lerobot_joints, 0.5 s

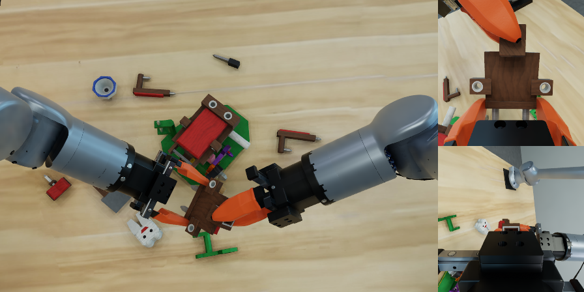R joints 37 100 -69 25 53 -124, 199 -12 245, -22 84 -49, 15 53 84, 26. L joints -34 111 -87 52 -46 84, 232 32 197, -28 -69 -67, -85 50 -16, 54. Camera 138 1 756, 30 -2 -95, -8 -100 0
{"right_j1.pos": 37.2, "right_j2.pos": 100.2, "right_j3.pos": -69.4, "right_j4.pos": 25.5, "right_j5.pos": 53.3, "right_j6.pos": -124.2, "right_grip.pos": 29, "left_j1.pos": -34.4, "left_j2.pos": 110.6, "left_j3.pos": -87.3, "left_j4.pos": 52.3, "left_j5.pos": -45.8, "left_j6.pos": 83.5, "left_grip.pos": 59}

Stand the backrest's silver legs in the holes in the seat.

{"right_j1.pos": 37.2, "right_j2.pos": 100.1, "right_j3.pos": -69.3, "right_j4.pos": 25.2, "right_j5.pos": 53.3, "right_j6.pos": -124.2, "right_grip.pos": 12, "left_j1.pos": -34.4, "left_j2.pos": 110.6, "left_j3.pos": -87.3, "left_j4.pos": 52.3, "left_j5.pos": -45.8, "left_j6.pos": 83.5, "left_grip.pos": 74}
